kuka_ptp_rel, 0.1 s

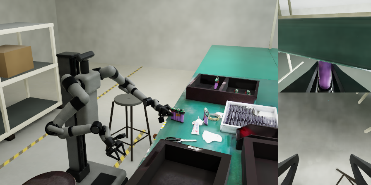R joints 34 44 16 -150 38 57 20, 432 -277 -65, 74 -11 -66, 5 -97 22, 89. L joints -14 57 -31 -108 -131 8 -7, 620 198 42, 94 -33 -12, 33 94 0, 21. Torso joints 473. Base. Camera 1040 -1503 844, -35 87 -34, 93 37 0

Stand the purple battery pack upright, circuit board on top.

L: PTP_REL {A1 0.00, A2 0.02, A3 -0.04, A4 0.04, A5 0.01, A6 0.12, A7 0.00}
L: GRIP(36.9)
